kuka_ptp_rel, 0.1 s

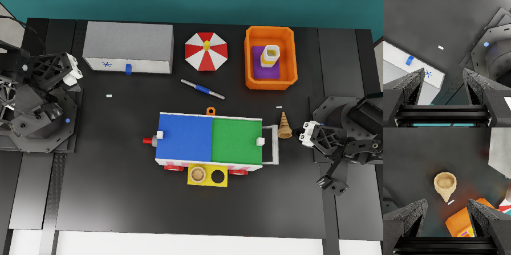R joints 53 -31 64 -35 64 -3, -49 -294 83, 32 42 -85, 20 85 49, 56. L joints -8 -43 35 5 88 56, -3 294 236, 7 -18 -98, -44 88 -19, 52. Camera -219 13 791, 26 0 -97, 3 -100 1

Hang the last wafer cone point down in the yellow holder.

R: PTP_REL {A1 -0.10, A2 0.41, A3 0.27, A4 -0.24, A5 -0.58, A6 0.40}
R: GRIP(56.9)
L: PTP_REL {A1 1.16, A2 -0.31, A3 0.12, A4 -1.00, A5 -0.08, A6 0.70}
L: GRIP(53.1)
